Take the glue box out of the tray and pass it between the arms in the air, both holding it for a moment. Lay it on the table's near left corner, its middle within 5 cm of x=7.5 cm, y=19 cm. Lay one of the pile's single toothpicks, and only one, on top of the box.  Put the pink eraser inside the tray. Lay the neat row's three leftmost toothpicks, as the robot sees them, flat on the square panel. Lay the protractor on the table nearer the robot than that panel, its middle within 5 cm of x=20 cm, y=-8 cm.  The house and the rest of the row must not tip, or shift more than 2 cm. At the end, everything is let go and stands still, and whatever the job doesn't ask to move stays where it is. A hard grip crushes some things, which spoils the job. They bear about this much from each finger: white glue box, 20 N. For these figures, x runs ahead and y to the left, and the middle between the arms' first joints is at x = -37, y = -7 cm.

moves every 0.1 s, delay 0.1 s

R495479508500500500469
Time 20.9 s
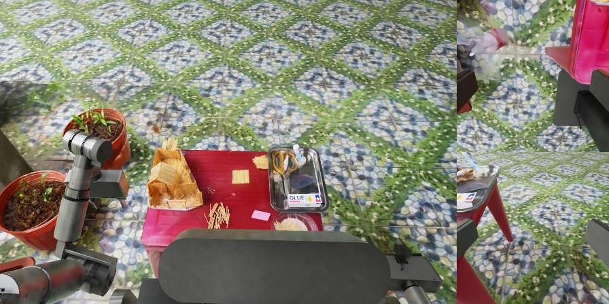C550 R618720351506538592600500494080e619693200 L407715378500600500600500498080e399693322

R491462513499501501469
R495474510500501501487
R499492504
R501504499
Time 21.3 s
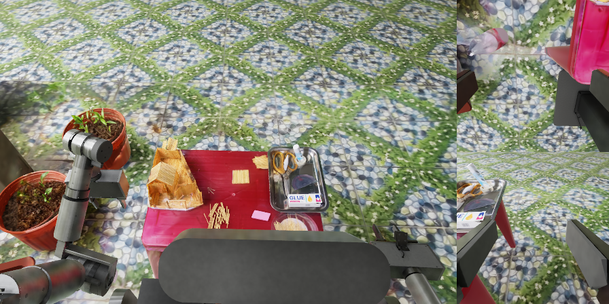C550 R615708355506538593600501494050e615698206 L407715378500600500600500498080e399693322

R501504499
R501504499
R500504499
R500503499
hold
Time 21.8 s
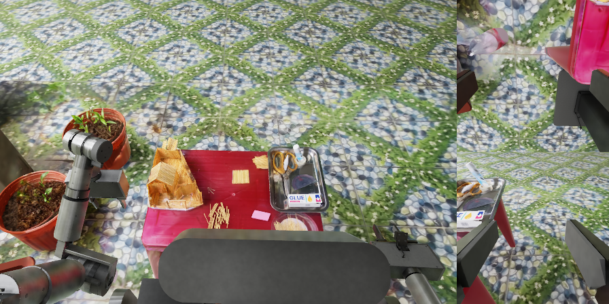C550 R616708355506538592600501494049e615698206 L407715378500600500600500498080e399693322

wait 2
R500502501e499501502
R499505505498502503500e497505508
R499510510496504506500e493512518
R497511516495505509500e490516527
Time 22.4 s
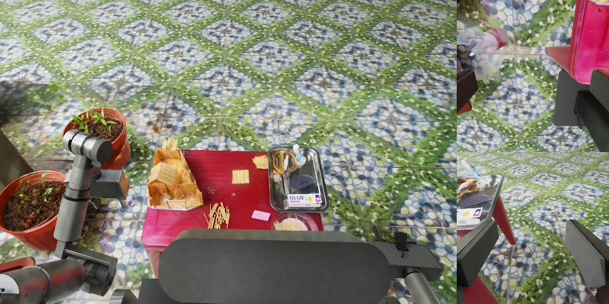C550 R616711356507541591600504491049e614700209 L407715378500600500600500498080e399693322

R496513519493507512500e487519536
R494512522492508513500e485520542
R492510525492509515500e482520549
R490507526491511516500e481518554
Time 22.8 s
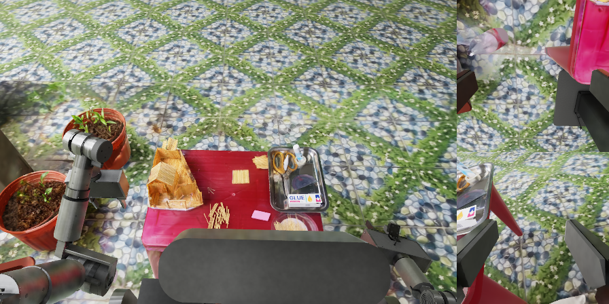C550 R615718363508553584596520478049e609707224 L407715378500600500600500498080e399693322

R487505525490512517500e480515558
R484499525491512517500e480511560
R482496522490513517500e480506560
R481491519491513516500e481502559
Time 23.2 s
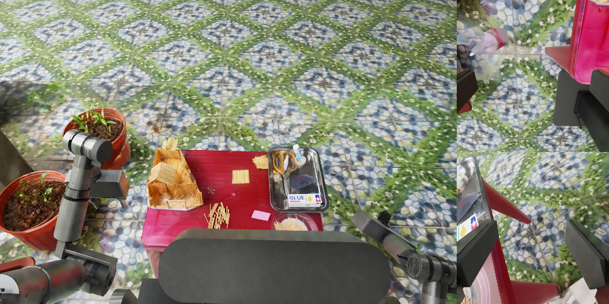C550 R610722371507568573581539456049e602713247 L407715378500600500600500498080e399693322

R480487517491512514500e482498556
R481486513492511513500e483495551
R482484511494509511500e485493543
R485486508494507509500e488493536
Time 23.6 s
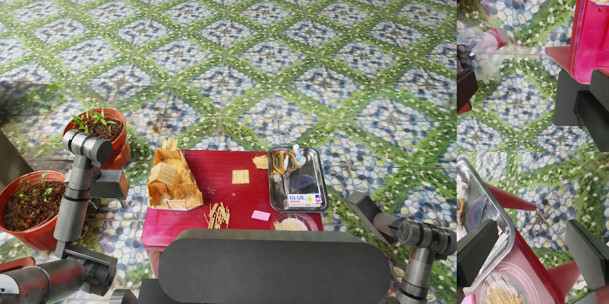C550 R603719376503579562562547437049e596712269 L407715378500600500600500498080e399693322

R488488506496505506500e491494527
R493491504498503503500e495496516
R497496502e498498507
R499499501
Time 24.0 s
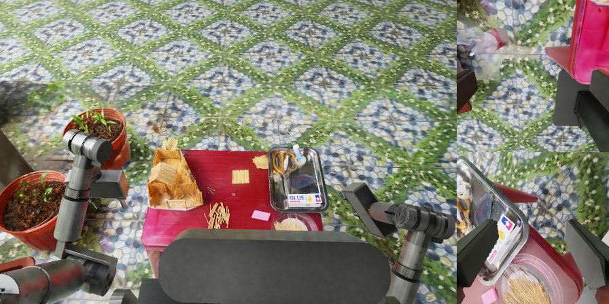C550 R599716377501582557553547430049e593710279 L407715378500600500600500498080e399693322

hold
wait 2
R500502502499501501500e500499502
R499506507497503503500e500498509
R498512514494505506500e500495518
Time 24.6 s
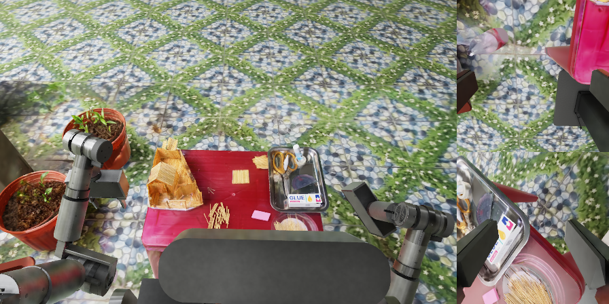C550 R599717378500583556552547429049e593709281 L407715378500600500600500498080e399693322

R497517520492506508500e501492526
R495518524490508510500e501489533
R492519525487509512500e501485539
R489517526485509513500e502481543
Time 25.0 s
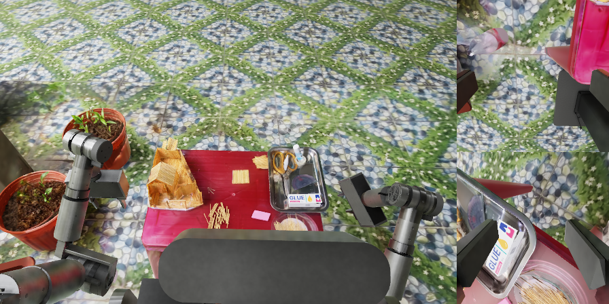C550 R597725386494590544537543417049e594706291 L407715378500600500600500498080e399693322

R486513525484510512500e502478544
R484509523484510512500e502475543
R481504520484509512500e501473541
R480500516484509510500e501472538
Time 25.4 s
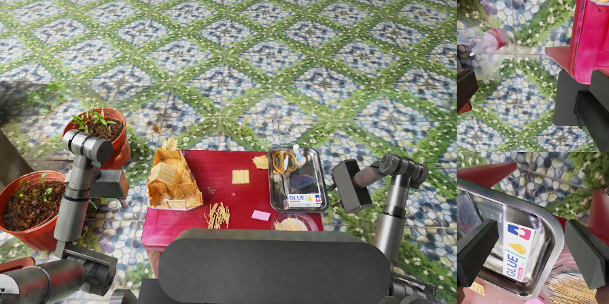C550 R590731395480595523516526405049e595697308 L407715378500600500600500498080e399693322

R480496513485508508500e502473534
R481493509487506507500e502474530
R484492506489504506500e501478523
R488493504492503504500e501483517
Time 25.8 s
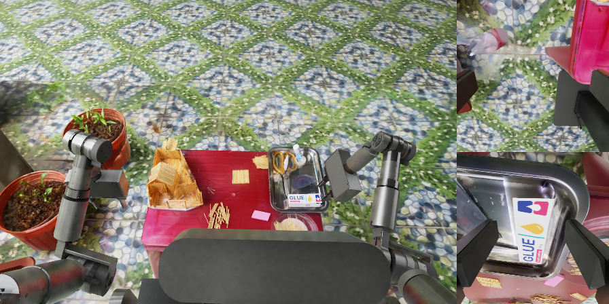C550 R582731399469595505503507400049e596686321 L407715378500600500600500498080e399693322

R493495503495502502500e501489510
R497498502e500495504
R500499501
hold
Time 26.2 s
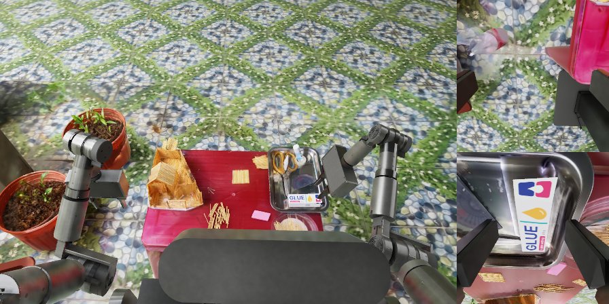C550 R580729400466594500500500400049e596682325 L407715378500600500600500498080e399693322

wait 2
R495514500e500505495
R484541497e500514487
R483547493e501516485
R492525492e500509491
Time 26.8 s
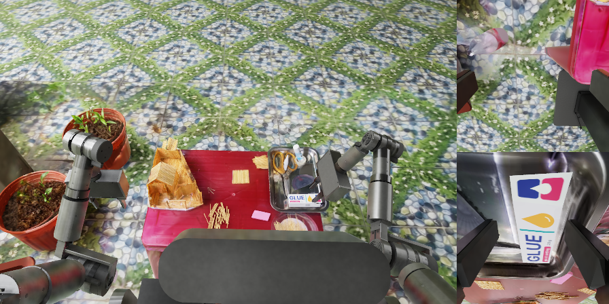C550 R576739400466594500500500400049e596684323 L407715378500600500600500498080e399693322

R499507497
hold
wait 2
R500500500500500500495
R500500500500500500495
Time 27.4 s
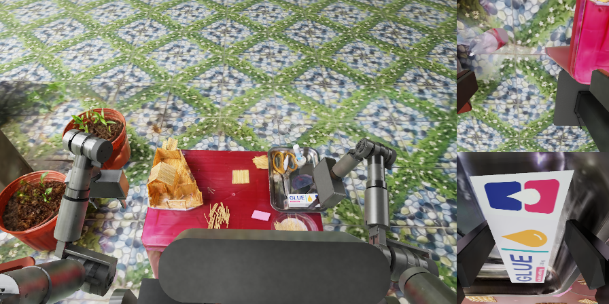C550 R574743399466594499500499400047e596686321 L407715378500600500600500498080e399693322

R500500500500500500495
R500500500500500500495
R500500500500500500495
R500500500500500500495
